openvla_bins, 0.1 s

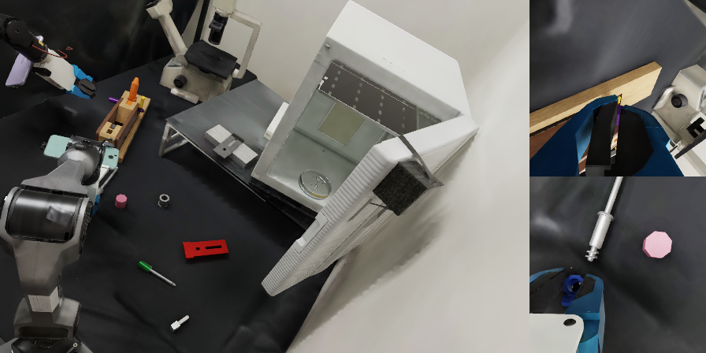R -480 86 935, -40 39 83, 92 16 36, 23. L -546 -266 1139, 15 24 96, 16 -96 21, 0. Camera 867, 37 -66 -66

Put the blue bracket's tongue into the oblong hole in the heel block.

131 123 123 128 128 128 11 128 128 128 128 128 128 0
